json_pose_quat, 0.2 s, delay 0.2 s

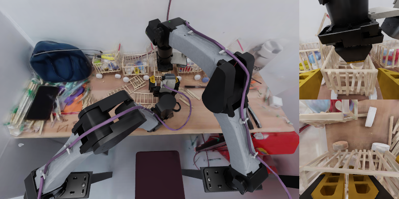R 479 -95 66, 26 -15 -95, -97 0 -26, 2. L 413 -81 73, 100 0 6, 0 -100 -2, 81. Camera 48 9 540, 47 -4 -88, -3 -100 3
{"right": {"position": [0.479, -0.095, 0.066], "rotation": [0.041, -0.693, 0.705, -0.146], "gripper": 0.002}, "left": {"position": [0.413, -0.081, 0.073], "rotation": [0.007, -0.687, 0.005, -0.727], "gripper": 0.081}}

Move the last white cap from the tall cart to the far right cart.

{"right": {"position": [0.472, -0.093, 0.052], "rotation": [0.024, -0.699, 0.703, -0.128]}, "left": {"rotation": [0.011, -0.686, 0.004, -0.727], "gripper": 0.077}}
